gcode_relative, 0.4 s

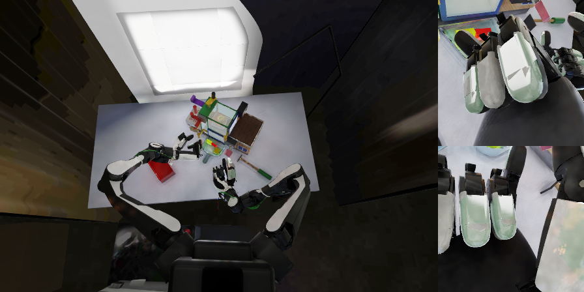R 339 -21 99, 88 -48 1, -25 -44 86, 33, tips 44 106 74, 49 47 79, 24 79 11, 36 79 -5, 51 78 -21. L 456 136 96, 82 -30 -48, -46 -85 -27, 30, tips 20 -104 68, 22 -46 71, 16 -78 7, 32 -76 -5, 50 -74 -17. Camera 6 18 1191, 35 0 -94, 1 -100 1

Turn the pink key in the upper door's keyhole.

T1 G91 G1 X8.7 Y-0.4 Z-0.4 A-0.4 B-1.1 C-0.7 S39.5
T2 G91 G1 X0.0 Y0.0 Z0.0 A0.0 B0.0 C0.0 S36.0
